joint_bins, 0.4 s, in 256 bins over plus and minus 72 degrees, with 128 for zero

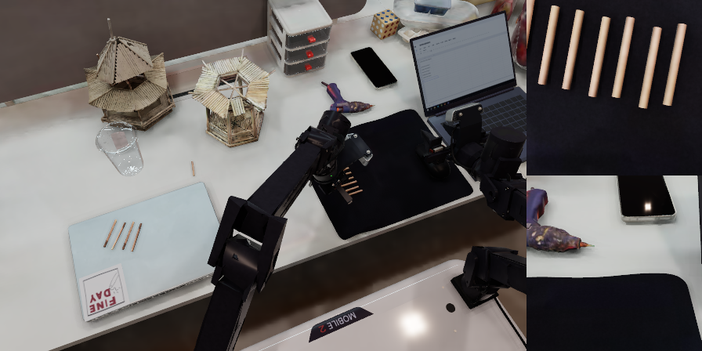R joints -24 56 18 18 -20 -7, 320 -375 132, 94 -3 -35, -4 -100 0, 58. L joints -51 128 108 -46 5 29, 327 -119 62, 17 -36 -92, -98 -17 -11, 11. Camera -69 208 872, 49 -20 -85, -37 -93 0

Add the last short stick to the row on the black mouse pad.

128 128 128 128 128 128 170 149 110 98 146 128 106 62
